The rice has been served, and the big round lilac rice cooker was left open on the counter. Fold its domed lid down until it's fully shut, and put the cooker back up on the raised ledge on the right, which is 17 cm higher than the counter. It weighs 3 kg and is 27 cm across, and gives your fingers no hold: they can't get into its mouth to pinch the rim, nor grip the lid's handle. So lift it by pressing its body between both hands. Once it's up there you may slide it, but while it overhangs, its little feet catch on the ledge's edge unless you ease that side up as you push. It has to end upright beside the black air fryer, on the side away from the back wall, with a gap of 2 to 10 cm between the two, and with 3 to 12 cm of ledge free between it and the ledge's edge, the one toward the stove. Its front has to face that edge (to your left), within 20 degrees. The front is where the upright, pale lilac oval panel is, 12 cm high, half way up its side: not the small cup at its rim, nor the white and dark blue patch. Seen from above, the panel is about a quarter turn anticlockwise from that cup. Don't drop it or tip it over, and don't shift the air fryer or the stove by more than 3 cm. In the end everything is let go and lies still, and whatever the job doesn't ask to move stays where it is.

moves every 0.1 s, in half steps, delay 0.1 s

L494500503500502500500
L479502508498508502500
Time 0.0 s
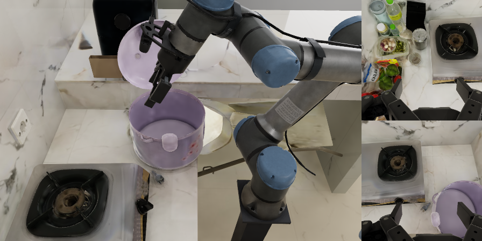C547 R480627392450587501503501600088 L476627207451587499502502600088

L456504519496518504500
L431506534495528509500
L411512552495536511500
L396518574493544513500
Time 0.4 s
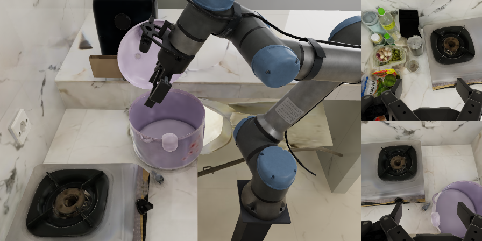C547 R480627392450587501503501600088 L465628212447585504517506598088

L385526600494552515500
L380534628494558517500
L381542658494562521500
L391548692495564523500
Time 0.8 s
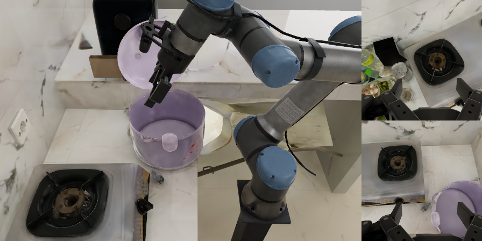C547 R480627392450587501503501600088 L446633230443580518545512589088

L410558720495568523500
L436564747497570523500
L464572766499570524500
L497578776501570526500
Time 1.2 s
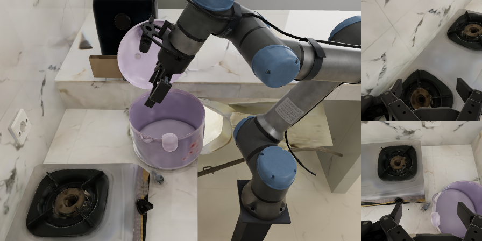C547 R480627392450587501503501600088 L430645278445571544578525557088

L532584780501570526500
L565584774503568524500
L594584759504564522500
L617580736504560522500
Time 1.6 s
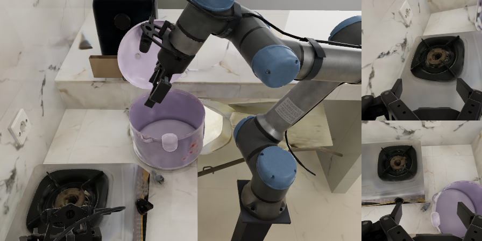C547 R480627392450587501503501600088 L439660329459562567590539520088

L630576709506554519500
L635570680506548517500
L627562647506542513500
L614552614505534511500
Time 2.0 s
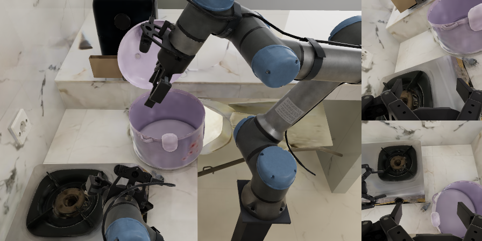C547 R480627392450587501503501600087 L463672363476555580587549493088

L588538581505524507500
L556524548503514506500
L524510519500506502500
L506504503
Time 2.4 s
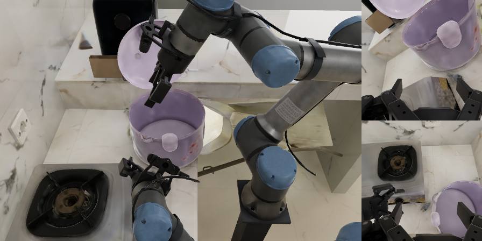C547 R480627392450587501503501600087 L475677374483552583583553484088

hold
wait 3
R498498504500502500500
R496490517498508496500
R492478537493518493500
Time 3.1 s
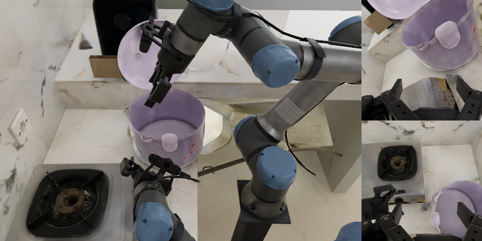C547 R480627393451587501505501600087 L475677374483553583584553484088

R488468558487528489500
R485462578485538488500
R483458599480546484500
R483456617476552485500
